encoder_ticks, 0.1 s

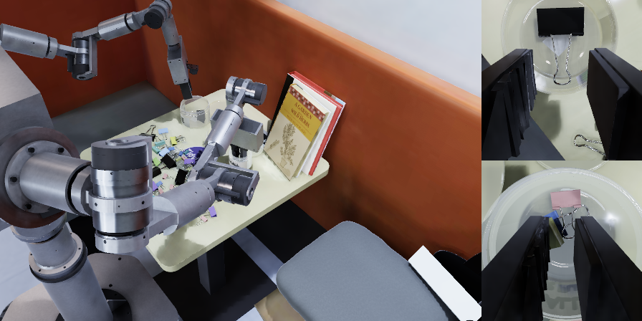R joints 158 -101 -84 -40 7 89 4, 509 -69 36, 17 12 -98, 41 -91 -4, 15. L joints 27 89 -67 -67 -36 105 -17, 517 210 120, 12 -8 -99, -56 -83 0, 30. Camera -107 -822 939, 46 56 -69, 77 -64 -1
3845,903,1097,1589,2124,3058,2089,15,2355,3063,1285,1283,1643,3242,1851,30

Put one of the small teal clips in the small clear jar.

3843,905,1097,1536,2124,3110,2093,15,2355,3063,1285,1283,1643,3242,1851,29
